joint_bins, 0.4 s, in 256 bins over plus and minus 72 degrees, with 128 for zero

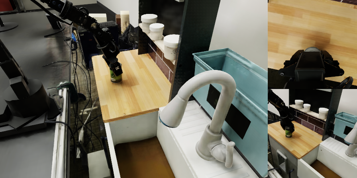R joints 14 -3 45 0 32 4, 262 63 52, 30 7 -95, 20 -98 -1, 40. Camera 198 -449 360, 19 77 -61, 96 -26 -4

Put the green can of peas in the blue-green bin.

111 118 108 128 155 127 0
